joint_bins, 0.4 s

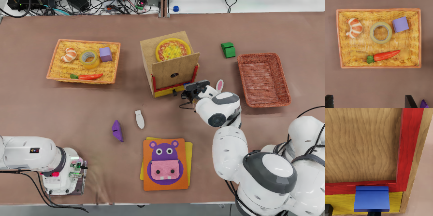R joints -54 -66 113 -148 -19 208 95, 380 -118 68, 73 21 -65, 26 -96 -1, 0. L joints -1 -7 -4 -92 0 87 2, 513 497 522, 2 1 -100, -11 -99 -1, 84. Camera -98 23 1034, 35 0 -94, -1 -100 -1

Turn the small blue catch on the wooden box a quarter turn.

151 132 129 117 136 118 132 122 128 128 128 128 128 128 128 254
